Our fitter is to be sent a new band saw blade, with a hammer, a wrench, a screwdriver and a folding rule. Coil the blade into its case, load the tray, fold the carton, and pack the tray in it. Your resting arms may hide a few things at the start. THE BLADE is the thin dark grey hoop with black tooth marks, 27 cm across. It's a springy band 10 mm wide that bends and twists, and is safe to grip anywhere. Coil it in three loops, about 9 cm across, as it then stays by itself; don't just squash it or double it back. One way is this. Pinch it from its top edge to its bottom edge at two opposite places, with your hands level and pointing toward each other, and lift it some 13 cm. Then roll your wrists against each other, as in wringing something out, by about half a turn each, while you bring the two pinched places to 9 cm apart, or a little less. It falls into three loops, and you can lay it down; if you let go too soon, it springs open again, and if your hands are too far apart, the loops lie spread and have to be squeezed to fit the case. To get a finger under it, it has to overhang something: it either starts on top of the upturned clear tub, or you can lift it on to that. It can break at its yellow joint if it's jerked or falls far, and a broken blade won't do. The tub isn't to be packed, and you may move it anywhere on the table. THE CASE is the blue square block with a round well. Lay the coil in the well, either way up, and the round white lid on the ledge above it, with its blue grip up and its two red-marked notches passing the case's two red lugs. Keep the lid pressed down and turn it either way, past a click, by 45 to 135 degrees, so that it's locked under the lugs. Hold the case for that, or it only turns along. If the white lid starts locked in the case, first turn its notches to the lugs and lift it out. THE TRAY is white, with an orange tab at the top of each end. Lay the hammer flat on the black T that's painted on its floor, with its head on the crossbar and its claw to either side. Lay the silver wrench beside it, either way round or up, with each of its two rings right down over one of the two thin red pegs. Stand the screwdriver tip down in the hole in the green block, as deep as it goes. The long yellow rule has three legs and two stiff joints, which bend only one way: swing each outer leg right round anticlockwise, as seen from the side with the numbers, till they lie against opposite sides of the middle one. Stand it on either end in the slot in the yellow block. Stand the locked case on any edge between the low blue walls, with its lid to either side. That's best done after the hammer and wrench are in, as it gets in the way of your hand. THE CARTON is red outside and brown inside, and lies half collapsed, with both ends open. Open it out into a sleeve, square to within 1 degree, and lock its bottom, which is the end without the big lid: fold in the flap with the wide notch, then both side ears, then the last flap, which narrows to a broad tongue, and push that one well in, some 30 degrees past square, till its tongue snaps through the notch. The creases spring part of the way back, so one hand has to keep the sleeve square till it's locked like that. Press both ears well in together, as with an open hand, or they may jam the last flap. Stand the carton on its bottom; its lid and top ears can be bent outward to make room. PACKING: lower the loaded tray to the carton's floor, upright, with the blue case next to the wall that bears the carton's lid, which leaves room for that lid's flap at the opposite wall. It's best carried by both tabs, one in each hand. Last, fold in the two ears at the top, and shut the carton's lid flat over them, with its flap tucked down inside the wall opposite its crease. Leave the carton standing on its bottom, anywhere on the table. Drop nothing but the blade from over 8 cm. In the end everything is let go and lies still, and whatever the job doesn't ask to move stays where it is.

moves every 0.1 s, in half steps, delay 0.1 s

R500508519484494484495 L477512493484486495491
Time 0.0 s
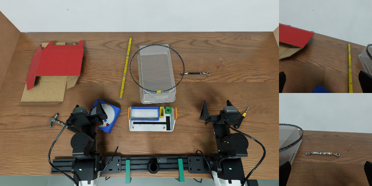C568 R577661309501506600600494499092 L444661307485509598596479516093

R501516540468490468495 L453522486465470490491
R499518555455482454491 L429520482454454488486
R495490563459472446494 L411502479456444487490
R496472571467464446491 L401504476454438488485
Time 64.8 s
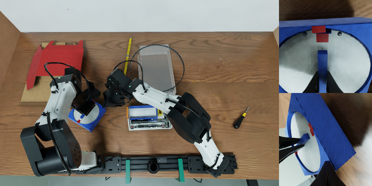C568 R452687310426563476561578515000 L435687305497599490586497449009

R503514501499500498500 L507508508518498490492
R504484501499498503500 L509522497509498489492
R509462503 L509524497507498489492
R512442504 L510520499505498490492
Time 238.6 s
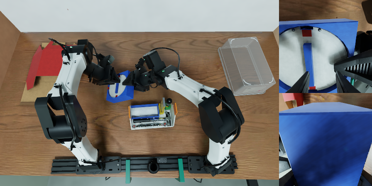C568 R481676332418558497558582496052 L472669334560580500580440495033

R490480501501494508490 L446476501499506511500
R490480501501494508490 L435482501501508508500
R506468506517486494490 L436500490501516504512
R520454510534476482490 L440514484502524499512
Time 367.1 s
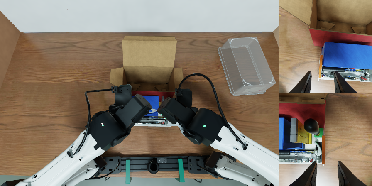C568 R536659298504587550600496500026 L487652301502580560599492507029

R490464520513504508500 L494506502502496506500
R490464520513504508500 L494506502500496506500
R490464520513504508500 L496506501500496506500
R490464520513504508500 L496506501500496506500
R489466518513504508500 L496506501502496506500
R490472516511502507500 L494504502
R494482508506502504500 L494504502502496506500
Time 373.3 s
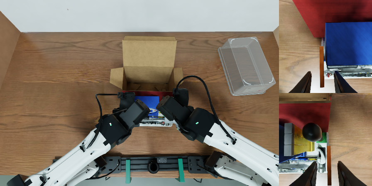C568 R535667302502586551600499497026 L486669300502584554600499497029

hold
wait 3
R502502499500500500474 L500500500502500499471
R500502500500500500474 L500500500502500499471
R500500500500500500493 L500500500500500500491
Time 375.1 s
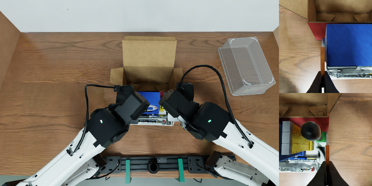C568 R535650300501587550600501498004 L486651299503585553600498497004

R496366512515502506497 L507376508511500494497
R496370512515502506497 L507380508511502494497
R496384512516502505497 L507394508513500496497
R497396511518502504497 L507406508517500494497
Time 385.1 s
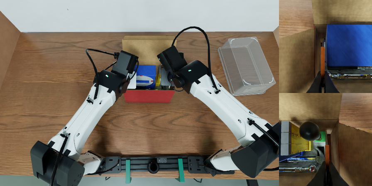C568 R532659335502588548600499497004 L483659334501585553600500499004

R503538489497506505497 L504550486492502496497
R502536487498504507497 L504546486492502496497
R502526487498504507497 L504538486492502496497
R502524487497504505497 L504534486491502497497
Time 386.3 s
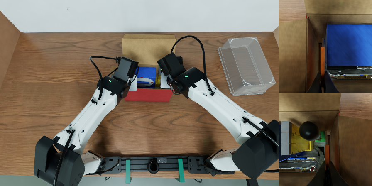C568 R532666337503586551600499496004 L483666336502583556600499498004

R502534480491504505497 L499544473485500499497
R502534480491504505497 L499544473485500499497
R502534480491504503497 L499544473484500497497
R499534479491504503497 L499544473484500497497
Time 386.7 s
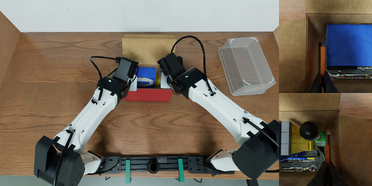C568 R532666337502586551600499496004 L483666336502583556600499498004

R500534481491504503497 L499544473485500499497
R502534480489504506497 L499544473485500499497
R502534480489504506497 L499544473485500499497
R500534481489504506497 L499544473484500497497
R499534479491504503497 L499544473484500497497
R499534479491504503497 L499544473485500499497
R502534480491504503497 L499544473485500499497
R503522489494504502497 L500530481491500499497
R503510495500502500497 L499516492498502501497
R502510493500502500514 L499516492498500501514
R502512493498502501511 L501516489496502501508
R501512491498502501507 L499518485494502502500
R508516487 L491522484492500503500
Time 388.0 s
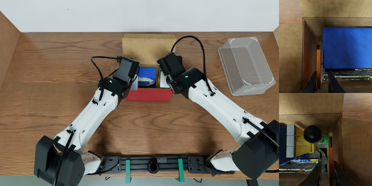C568 R531665338501585553600501496014 L484665337503581559600498497013

R508516487 L492522484492500503500
R508516487495500497500 L492522484490500501500
R508516487495500497500 L492522484490500501500
R508490485494500496500 L492496484492500503500
R508466485494500496500 L492470482492500501500
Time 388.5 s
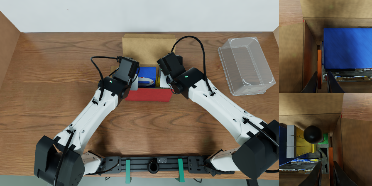C568 R531665337501585552600501495014 L484665337503581558600499497012

R508438487497500499500 L493440485494500500500
R504424492 L493420492496500495500
R524416496499498523500 L472414503491500473500
R541410503499496542500 L449414513486502452500
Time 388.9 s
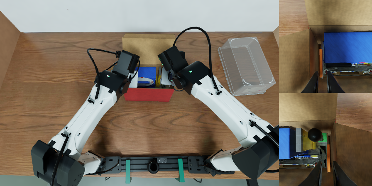C568 R532655337501586552600502495014 L484655336504583556600498497012

R569424498497494554500 L420430518483502442500
R575436492495488556500 L418450512481510441500
R578482481494484540500 L416498500484516457500
R578524474493480523500 L412536495487518473500
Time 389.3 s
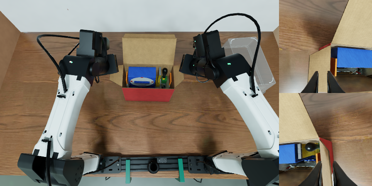C568 R546642341484582555596526489014 L468641341521582554596473504012

R542574469491480511500 L445576487489518485500
R513602470491480505500 L475606481489516491500
R490610470489484504500 L503622476487514494500
R486608469489488504500 L508618472485510494500
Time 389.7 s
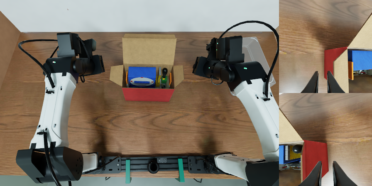C568 R555649341476580555594533493014 L459649343529580553594467499012

R491574472492492503500 L503582472485506494500
R494546468492492501500 L501552470488504496500
R476508472492492501500 L522518476490504495500
R458488476494492502500 L544502475490502495500
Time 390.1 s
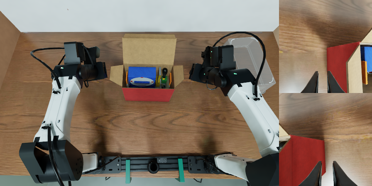C568 R554658340475581553594533494014 L459658343530580551594466498012

R439470480496494501500 L563482475490502495500
R429454490 L571466479492498496500
R424468494 L577464483495496497500
R425490495494504500500 L580478482495494497500
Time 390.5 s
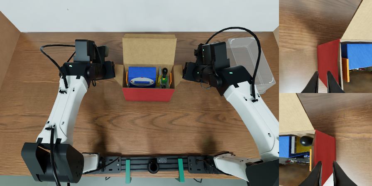C568 R544651339472580553594534499014 L470654342532581549594466494011

R427524495491504499500 L572506481493492498500
R432540493491504499500 L561528482491490499500
R447554492491504499500 L544548486491490497500
R460564492493502498500 L529572480487492498500
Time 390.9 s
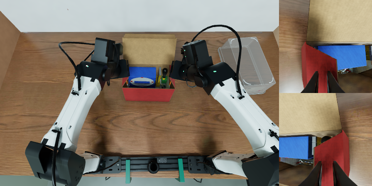C568 R532651339472580553594534498014 L484651342533579552594466493011

R477574489491502499500 L510592473483492499500
R489594480485500494500 L501598472482494502500
R501586477485500492500 L493582473480496504500
R506576475482500491500 L487566473480496504500
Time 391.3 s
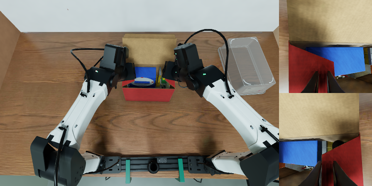C568 R526654342469577556593538499015 L489657342535577553593463494011

R510570473482500489500 L487558473480496504500
R511568475482500489500 L487558473480496504500
R520544472482500489500 L484530470483496506500
R529520472482500489500 L480502465481498506500
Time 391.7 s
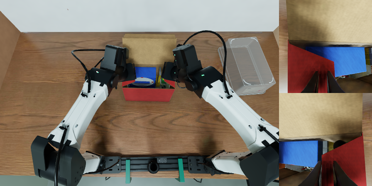C568 R526654342469577556592538499015 L489658342535577553593463494011

R536492475485498492500 L479470461483498506500
R541466482491496497500 L484436470491498505500
R552460504503488509504 L504432454495500510500
R555456520516478522500 L520442434494500519500
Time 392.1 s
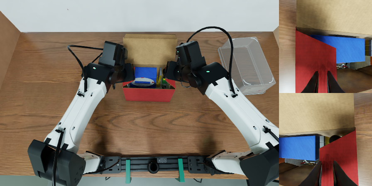C568 R530652340471581552593536496015 L488653337532583546594466498011

R551454532526464540509 L538462412488500527500
R547470527528450547507 L541476406487496532500
R536498520527440550509 L538482405487492536500
R520510516528432552506 L535484408487490538500
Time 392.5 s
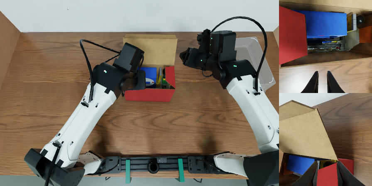C568 R543640352453561564584552512026 L498645321523589539597478492011

R493524517527426550508 L530488425490488535500
R476540516526424546506 L525500437490486533500
R464546512526426542508 L506508466493484523500
R463542508526430540505 L492510490497484516500
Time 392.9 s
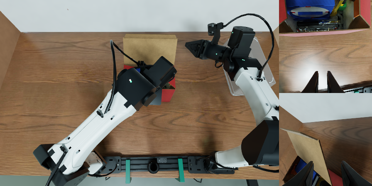C568 R547639363425532558563561548036 L507641307509594533599493491011

R472530490513450527500 L480512502497486511500
R483520474497466518500 L479514501497492509500
R491500472497480511500 L480516498495494510500
R498496480500488506500 L482516496495496510500
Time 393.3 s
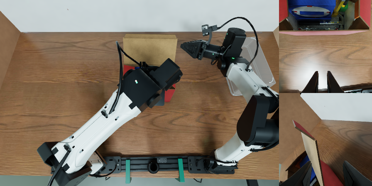C568 R543643366411518542543562565039 L507640307506593535600495495011

R501504483497492505500 L482516496495496510500
R501508485495494504500 L482516496495496510500
R502508487495494504500 L482516496494496508500
R502508487495494504500 L484516495494496508500
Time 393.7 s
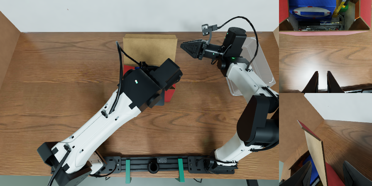C568 R543642365410516541541562567039 L507640307506593535600495495011

R502508487495494504500 L484516495492496509500
R503508489495494504500 L484516495492496509500
R503508489497494503500 L484516495494496508500
R503508489497496503500 L484518495494496508500
R503508489497496503500 L484518495492496509500
R503510489495496504500 L484518495492496509500
R504512488494496502500 L484518495492496509500
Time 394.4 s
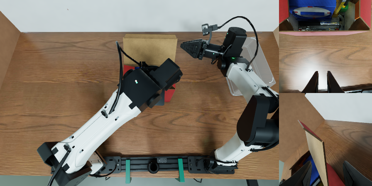C568 R542642365410515540541562567039 L507640307506593535600495496011

R504512486494496502500 L484518495492496509500
R503512489494494502500 L484518495492496509500
R503510489496494501500 L486516496494496508500
R503508489 L489512499496498506500
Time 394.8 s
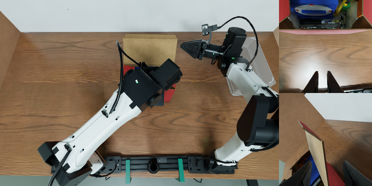C568 R542642365410516540540563566039 L506641306505594534600497496011

R503508489 L491510499
R503510489 L491508499
R503510489 L493508498
R503510489 L493508498
R503510489 L491508499
R503510489 L493508498
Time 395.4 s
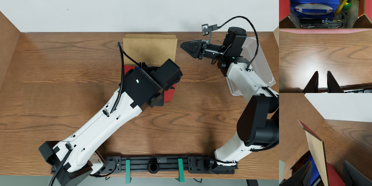C568 R542642365410516540540563566039 L506641306504594534600497496011

R503508491 L493508498
R502508493 L493508498
R501508496 L493508498
R499508496 L491508499
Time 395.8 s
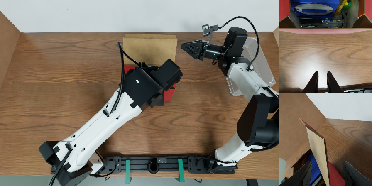C568 R543642364409515538539563567039 L506641306504594533600497496011

R499510498 L494508500
R501510497 L494508500
R482512504502500499494 L494508500
R464514512508500497494 L494508500
R453520516505500496487 L494508500
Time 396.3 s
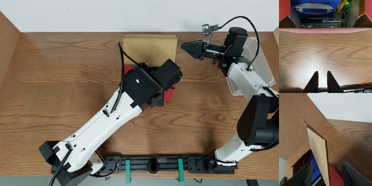C568 R543641364409514538539560570036 L506641306504594533600497496011

R444530516495502497490 L494508500
R454520507506502494489 L494508500
R468506498522502489493 L494504500
R480498479540498480495 L496502501
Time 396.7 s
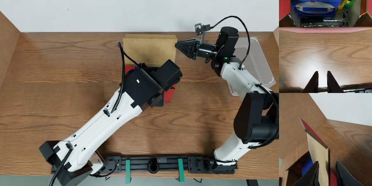C568 R536642366408514537538556574020 L506642306503594533600498496011

R486494463556496473500
R487486447568492469500
R486478439575490467500
R487482435579488465500
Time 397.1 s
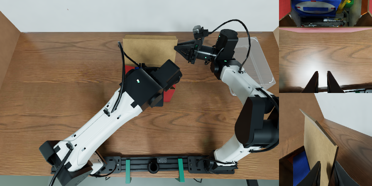C568 R535642362409515539541531586017 L505642306503595532600498497011

R484492434579488465500
R484502434577488466500
R484508434577488466500
R484512438573488467500
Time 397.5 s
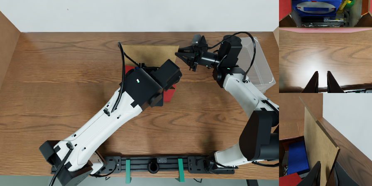C568 R535640353409515539538490592017 L505642306503595532600498497011

R482516441568488469500
R484520444563488473500
R483522449557488475500
R484526451553490476500
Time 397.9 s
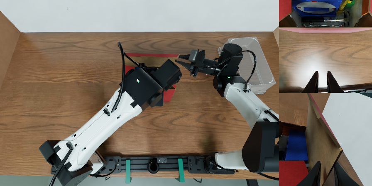C568 R535642346410515540530454584017 L505642306502595532600499497011

R484528451551490477500
R484532451549490477500
R484534453549490475500
R483528461532492483500
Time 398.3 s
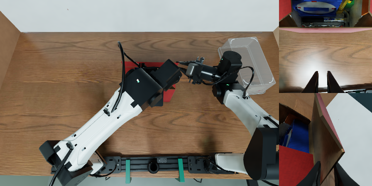C568 R535645341410514541520430569017 L505642306502595532600499497011

R484522472520494489500
R484516478507494496500
R484516478
R485514480
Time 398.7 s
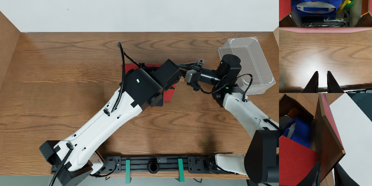C568 R535646340410514541515421560017 L505642306502595532600499497011

R485514480
R485514480
R485514480
R485514480
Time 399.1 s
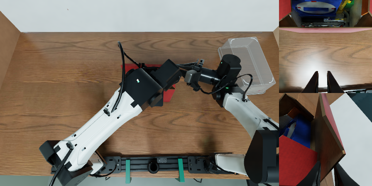C568 R534646339410514540514421560017 L505642306502595532600499497011

R488510483
R494504489
R496502493
R496504493
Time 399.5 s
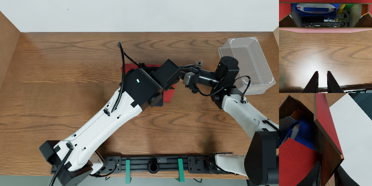C568 R533648338409515540513421560017 L505642306502595532600499497011

R496504495
R496502495
R497502497
R497502497
R497502497
R497502497
R497502497
R497502497
R497502497
R499502496
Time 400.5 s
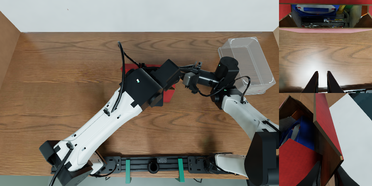C568 R533648337409515539513421560017 L505642306502595532600499497011

hold
hold
hold
R501508491509500495500
R499514484518498492500
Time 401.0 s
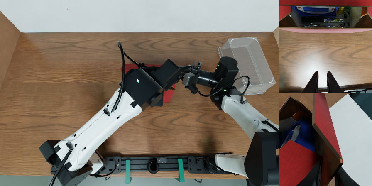C568 R533648337409515539513421560017 L505642306502595532600499497011

R499520479527496487500 L513506502504500501500
R499520484535496484500 L525510506506500500500
R500520487537496484493 L534514508508500499495
R499518490535496486493 L537514504506500500495
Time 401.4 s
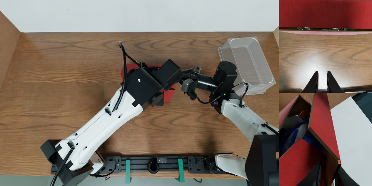C568 R532651334409515538508415553015 L506643307502594534600499497009

R500516494532498487500 L534512501506500500500
R499510498522498491500 L525506500506498498500
R501506502515500493490 L525502500507498496496
R502502506511502494490 L525502500507498496500
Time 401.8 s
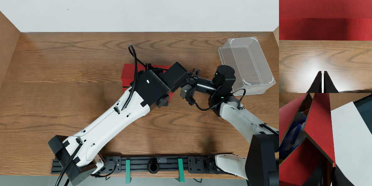C568 R532653332409515538503409542006 L510645308501593536600501496002

R502502506507502496500 L527504499505500496500
R502502506507502496500 L527508499
R502502506508502497500 L527508499504500499500
R504502505508502497499 L523504499
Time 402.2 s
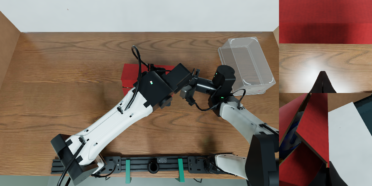C568 R532653332409515538502409541002 L512646309501593537600501496000

R502502506507502496499 L518498498505498496500
R502500506505502496499 L514494497504498494500
R502500506505502496499 L514496497504498494500
R502500506505502496499 L516496497504500494500
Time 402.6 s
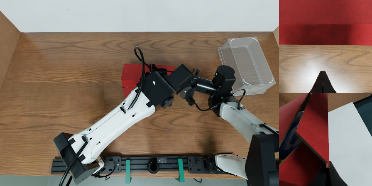C568 R532653332409515538502409541002 L513647309500593538600501496000

R502500506505502496499 L513496496
R502500506505502496499 L513496494
R502500506505502496499 L513496494
R503500508508502497499 L513496494
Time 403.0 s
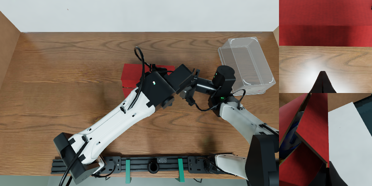C568 R532653332409515538502409541002 L513646309501592538600501496000

R503498508508502497499 L513496494
R502500506506502498499 L513496494
R502500506506502498499 L513496494
R502500506506502498499 L513496494
R502502506 L509498495
R502500506506502498499 L503498497
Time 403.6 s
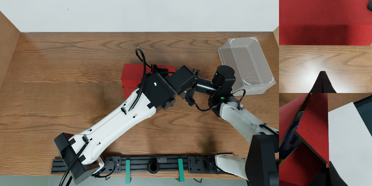C568 R532653332409515538502409541002 L514646309502592539600500495000

R502502506
R502502506 L499496498
R502502506 L499494498
R502502506 L501496497
R502502506 L500494500
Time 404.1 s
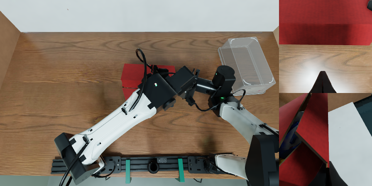C568 R532653332409515538502409540002 L514647309502592539600500496000

R502500506 L500496500
R504500505 L500494500
R504500505 L500494500
R504500505 L499494498
R504500505 L499494498
R504500505 L500494500
R504500505 L499494498
R504500505 L495510510
R504500505 L490528522504502499500
